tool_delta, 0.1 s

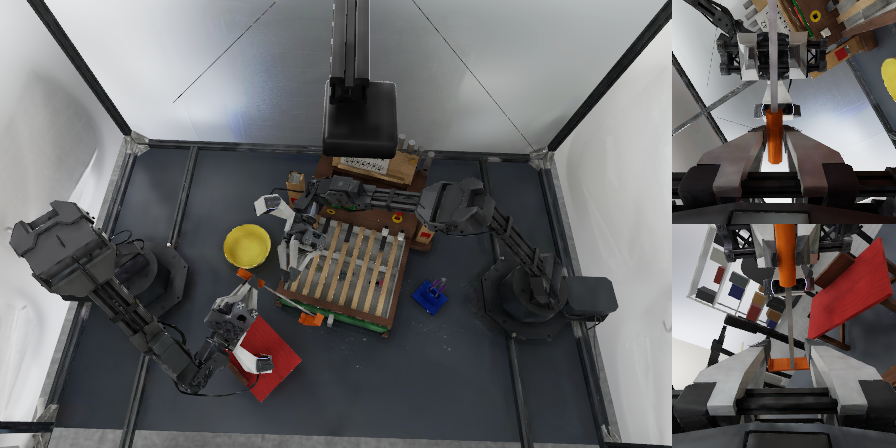R -75 810 264, -26 9 -96, -47 86 21, 33. L -155 771 246, 42 3 91, -50 84 20, 15. Camera 998, 2 90 43, 100 -2 0

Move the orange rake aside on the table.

R500500500500500500501 L499496499501500497485
